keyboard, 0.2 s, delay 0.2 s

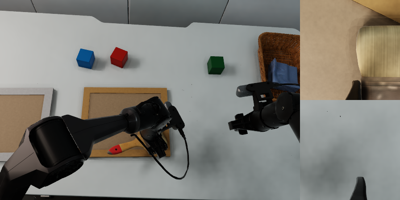R 323 692 247, -3 99 17, 98 0 19, 63. L 41 800 233, -5 100 0, 43 2 -90, 74. Camera 852, 5 91 42, 100 -6 0

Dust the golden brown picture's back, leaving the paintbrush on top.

L> a34 s2 j1 x41
